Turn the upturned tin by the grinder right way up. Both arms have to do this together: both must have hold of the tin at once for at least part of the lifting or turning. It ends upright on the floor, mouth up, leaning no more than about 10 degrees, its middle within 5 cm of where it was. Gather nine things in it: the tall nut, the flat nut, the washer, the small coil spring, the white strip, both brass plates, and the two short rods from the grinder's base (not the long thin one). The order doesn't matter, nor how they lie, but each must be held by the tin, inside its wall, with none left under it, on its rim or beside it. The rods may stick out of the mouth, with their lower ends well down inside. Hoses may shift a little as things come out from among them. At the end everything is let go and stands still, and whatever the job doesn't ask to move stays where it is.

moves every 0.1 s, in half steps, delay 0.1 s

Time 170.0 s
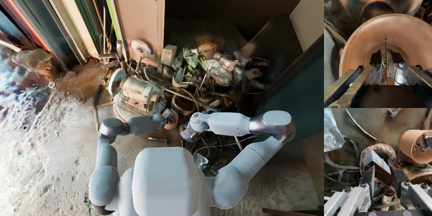C566 R547805348497599512433489574027e619678312 L523852391533584542572506431012e432734325

hold
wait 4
L500474500
L500450500
L500420500
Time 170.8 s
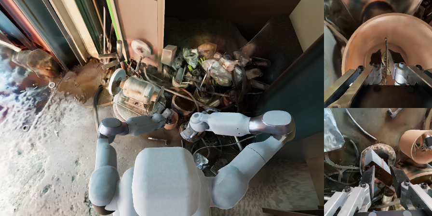C566 R547805348497599512433489574027e619678312 L522849390532585542573506431012e430733325

L500406493
L492404477e439468497
L486408460e433470491
L473424438
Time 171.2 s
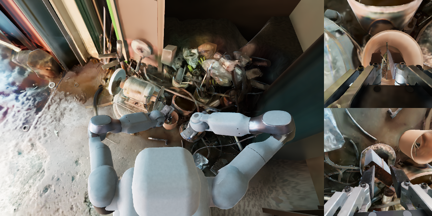C566 R547805348497599512433489574027e619678312 L519832388531585542573507432012e419726326

L467434425
L466458427
L477474440
L482484455
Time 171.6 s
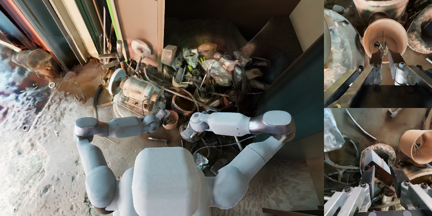C566 R547805348497599512433489574027e619678312 L512821376532585542573507432012e406721321

L483490465e480478498
L490494478e490476506
L491496483
L488496484
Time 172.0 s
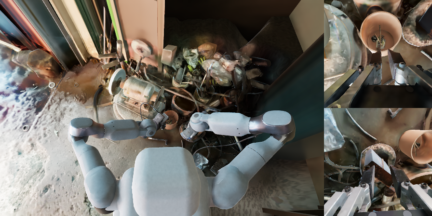C566 R547805348497599512433489574027e619678312 L509819369533585542572506431012e401718320

L488498484
L491498488
L493496489
L491498488e495484504
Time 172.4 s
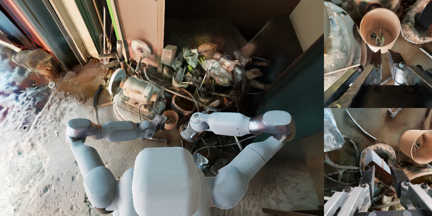C566 R547805348497599512433489574027e619678312 L507819367533585542572506431012e400717319

L492498486e495484504
L493498492
L498500496
hold
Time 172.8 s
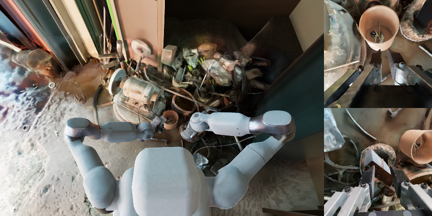C566 R547805348497599512433489574027e619678312 L506818364533585542572506431012e399715319

hold
hold
hold
hold
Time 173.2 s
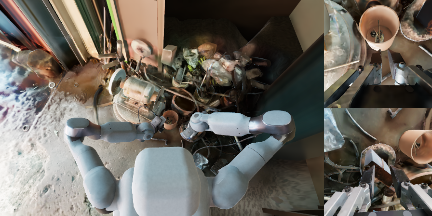C566 R547805348497599512433489574027e619678312 L506818364533585542572506431012e399715319

hold
hold
hold
hold
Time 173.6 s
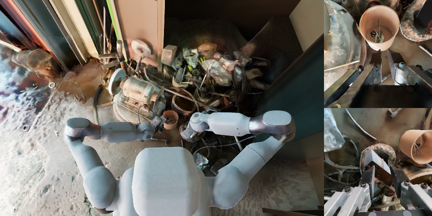C566 R547805348497599512433489574027e619678312 L506818364533585542572506431012e399715319

hold
hold
hold
hold
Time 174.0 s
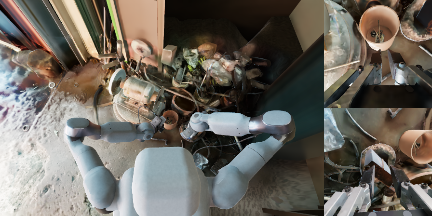C566 R547805348497599512433489574027e619678312 L506818364533585542572506431012e399715319

done
